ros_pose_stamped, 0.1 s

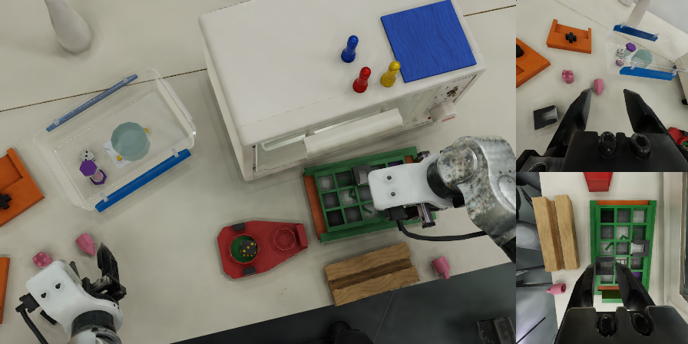R 258 -202 52, -2 38 -93, 100 -1 -2, 25. L 273 214 62, 81 10 -58, 29 -92 26, 42. Camera 142 16 819, 25 -5 -97, -21 -98 0
right_pose: {position: {x: 0.2583, y: -0.2021, z: 0.0516}, orientation: {x: -0.698, y: -0.690, z: -0.129, w: 0.142}}
right_gripper: {position: 0.0247}
left_pose: {position: {x: 0.2725, y: 0.2137, z: 0.0618}, orientation: {x: 0.867, y: 0.194, z: 0.457, w: 0.045}}
left_gripper: {position: 0.0416}

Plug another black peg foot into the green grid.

right_pose: {position: {x: 0.2606, y: -0.2025, z: 0.0538}, orientation: {x: -0.699, y: -0.688, z: -0.134, w: 0.140}}
right_gripper: {position: 0.0000}
left_pose: {position: {x: 0.2518, y: 0.2450, z: 0.0636}, orientation: {x: 0.857, y: 0.250, z: 0.449, w: -0.035}}
left_gripper: {position: 0.0421}
